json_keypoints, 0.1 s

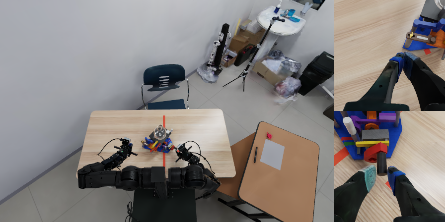R 282 -101 67, 62 54 -57, 68 -73 4, 14. L 270 220 208, 72 -27 -64, -35 -94 0, 0. Camera -172 -30 1359, 53 0 -85, -1 -100 -1
{"right": {"points": [208.0, -166.2, 135.0, 270.8, -88.9, 66.1, 293.7, -113.8, 67.4]}, "left": {"points": [183.1, 252.3, 283.9, 266.4, 210.7, 207.5, 273.4, 229.4, 207.6]}}

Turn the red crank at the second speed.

{"right": {"points": [218.6, -171.7, 137.4, 284.0, -93.6, 72.0, 305.6, -117.2, 73.1]}, "left": {"points": [183.3, 252.4, 283.9, 266.5, 210.6, 207.6, 273.6, 229.3, 207.7]}}
